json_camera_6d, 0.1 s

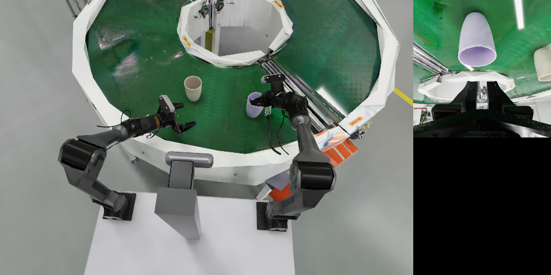R 230 -155 971, -22 -22 95, -97 17 -18, 12. L -81 -90 978, 82 -27 51, -50 -77 40, 85. Camera 987, 1 -46 -89
{"right": {"position": [0.230, -0.155, 0.971], "rotation": [0.124, 0.960, 0.253, -0.969, 0.173, -0.179], "gripper": 0.012}, "left": {"position": [-0.081, -0.090, 0.978], "rotation": [-0.283, 0.583, 0.762, -0.500, -0.767, 0.401], "gripper": 0.085}}

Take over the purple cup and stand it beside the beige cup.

{"right": {"position": [0.242, -0.159, 0.989], "rotation": [0.073, 0.969, 0.235, -0.983, 0.109, -0.145], "gripper": 0.053}, "left": {"position": [-0.083, -0.093, 0.974], "rotation": [-0.276, 0.581, 0.766, -0.510, -0.764, 0.395], "gripper": 0.085}}
